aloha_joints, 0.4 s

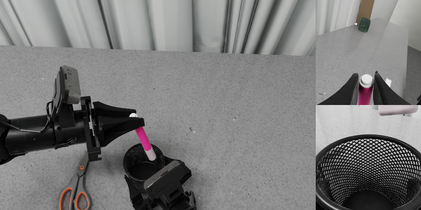R joints 65 90 -27 35 -46 -21, 247 -4 59, 73 61 -30, 64 -77 0, 87. L joints -24 73 -57 89 -48 -98, 260 16 260, 31 -94 -16, -90 -34 27, 15. Camera 8 -45 669, 57 3 -82, 5 -100 0
[-0.418, 1.280, -0.999, 1.560, -0.838, -1.711, 0.15, 1.127, 1.566, -0.477, 0.609, -0.796, -0.370, 0.87]

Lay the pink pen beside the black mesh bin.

[-0.662, 1.327, -1.009, 1.304, -0.497, -1.113, 0.00, 1.138, 1.548, -0.454, 0.616, -0.806, -0.372, 1.00]
